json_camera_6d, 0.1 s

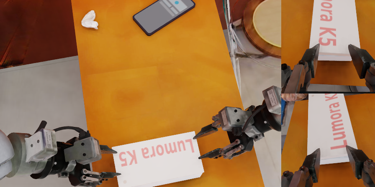R 130 117 862, -69 42 59, -20 -89 40, 44. L -56 149 846, 68 16 71, 20 89 -40, 47. Camera 925, 0 -41 -91
{"right": {"position": [0.130, 0.117, 0.862], "rotation": [-0.700, -0.155, -0.697, -0.201, -0.894, 0.401], "gripper": 0.044}, "left": {"position": [-0.056, 0.149, 0.846], "rotation": [0.702, -0.418, -0.577, 0.204, 0.894, -0.400], "gripper": 0.047}}

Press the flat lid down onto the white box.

{"right": {"position": [0.124, 0.122, 0.867], "rotation": [-0.706, -0.153, -0.692, -0.201, -0.893, 0.403], "gripper": 0.044}, "left": {"position": [-0.049, 0.153, 0.852], "rotation": [0.705, -0.419, -0.572, 0.206, 0.893, -0.401], "gripper": 0.048}}
